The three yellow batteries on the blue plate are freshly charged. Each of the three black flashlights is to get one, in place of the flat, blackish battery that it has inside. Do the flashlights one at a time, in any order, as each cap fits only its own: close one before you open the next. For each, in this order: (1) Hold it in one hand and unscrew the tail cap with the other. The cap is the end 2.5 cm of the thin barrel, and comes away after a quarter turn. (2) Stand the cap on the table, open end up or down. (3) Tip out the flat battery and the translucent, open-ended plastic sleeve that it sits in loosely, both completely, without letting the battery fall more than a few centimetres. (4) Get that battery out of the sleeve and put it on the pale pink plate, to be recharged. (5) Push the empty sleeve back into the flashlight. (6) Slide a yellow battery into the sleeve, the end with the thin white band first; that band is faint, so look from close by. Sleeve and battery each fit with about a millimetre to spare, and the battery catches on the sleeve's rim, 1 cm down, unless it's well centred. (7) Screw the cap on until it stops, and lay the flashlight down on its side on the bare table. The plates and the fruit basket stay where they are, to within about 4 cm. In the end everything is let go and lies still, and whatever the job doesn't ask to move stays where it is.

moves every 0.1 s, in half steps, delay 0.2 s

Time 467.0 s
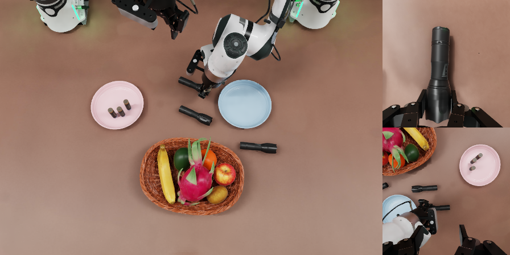C571 R479663373499600500412499547058e388601449 L506762378477597511545500589041e575615435

hold
hold
hold
hold
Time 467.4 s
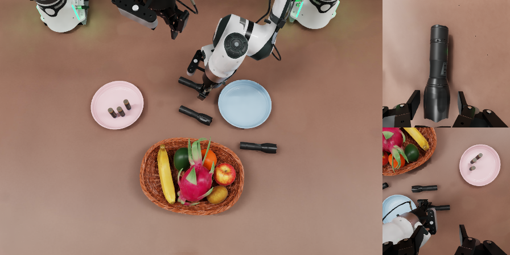C571 R479663373499600500412499547058e388601449 L507762379477597511545500589060e575615435

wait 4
L500450500
L502404498
L502362500
L506334506
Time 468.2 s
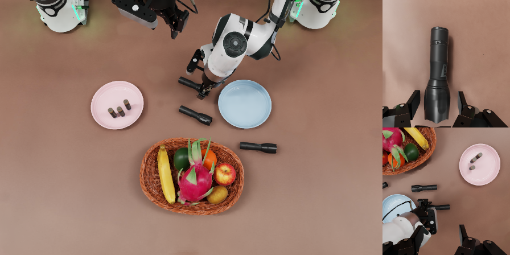C571 R479663373499600501412499547058e387601449 L506761378478597511545501589060e576614436

L512328510
L518332514
L520388516
L520440516
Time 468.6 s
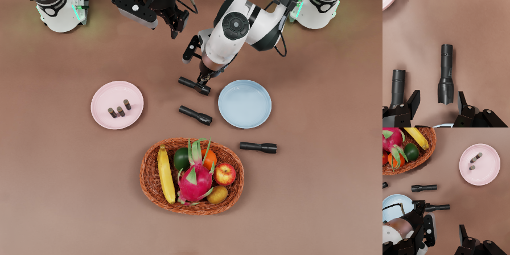C571 R479663373499600501412499547058e387601449 L504738377477597510545501589060e585606442

L518486514
L516510510
L512514506
L508508502
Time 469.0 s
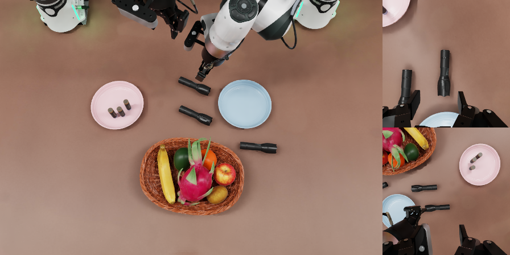C571 R479663373499600501412499547058e387601449 L505725378476596511545501589060e593601445

L506504498
L502502496
hold
hold
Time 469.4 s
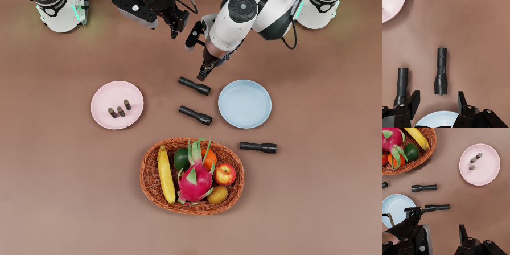C571 R479663373499600501412499547058e387601449 L507727379478597511545500589060e593601445

hold
hold
hold
hold
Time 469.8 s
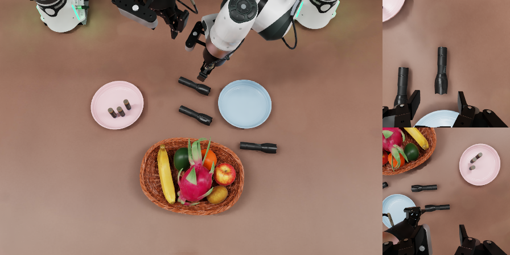C571 R479663373499600501412499547058e387601449 L507727379478597511545500589060e593601445

hold
hold
hold
hold
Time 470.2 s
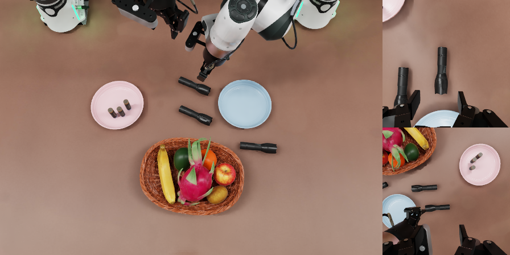C571 R479663373499600501412499547058e387601449 L507727379478597511545500589060e593601445

hold
hold
hold
hold
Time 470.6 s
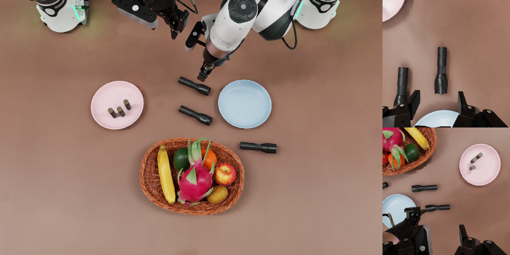C571 R479663373499600501412499547058e387601449 L507727379478597511545500589060e593601445

done
